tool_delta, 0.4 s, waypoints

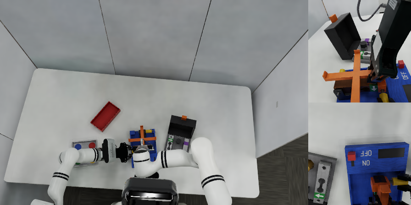R -49 1238 274, -3 93 37, -100 0 -8, 14. L -97 1266 253, 73 65 20, 7 21 -97, 15. Camera 1323, 0 93 37, 100 0 0

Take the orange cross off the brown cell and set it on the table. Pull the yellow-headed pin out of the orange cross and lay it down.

R500500500500500500489 L484501483500500499495
